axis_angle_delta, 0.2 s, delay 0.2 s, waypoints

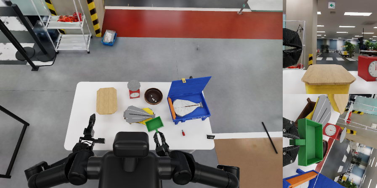R 271 -176 171, 94 18 -30, 29 -89 35, 14. L 411 305 163, 99 -10 0, -1 -1 -100, 0. Camera -88 -32 1374, 49 -2 -87, 0 -100 2

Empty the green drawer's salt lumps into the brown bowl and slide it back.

right position: -2.4 0.6 -5.2; rotation: 0.84 0.39 -0.38 10.6; gripper: 0.0
left position: 0.0 0.1 0.0; rotation: -0.17 -0.22 0.96 0.5
